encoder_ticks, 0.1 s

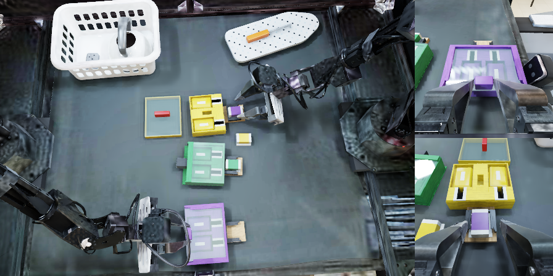R joints -31 10 61 -44 -41 16, 95 -114 33, -3 82 -57, 100 3 -1, 42. L joints -40 21 34 -72 -35 41, -220 38 48, -1 -82 -57, -100 0 2, 25. Camera -279 -7 831, 34 -2 -94, -6 -100 0
1691,2161,2745,1552,1579,2232,42,1588,2283,2432,1226,1652,2513,25

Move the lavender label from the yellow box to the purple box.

1701,2163,2744,1559,1578,2230,42,1588,2283,2432,1226,1652,2513,0
